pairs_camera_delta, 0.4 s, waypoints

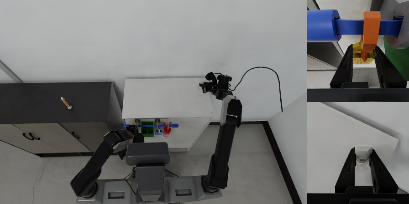R 328 -124 1127, -45 -37 82, 86 -43 27, 22. L -127 182 1096, -3 -47 88, 100 -2 2, 32. Camera 958, 1 -52 -86

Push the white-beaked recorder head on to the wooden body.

R: position x=+1 y=-10 z=-17 rotation rx=+0.6 ry=+0.4 rz=+0.2 grip=-22 | L: position x=+0 y=+0 z=+0 rotation rx=+0.0 ry=+0.1 rz=+0.0 grip=-32
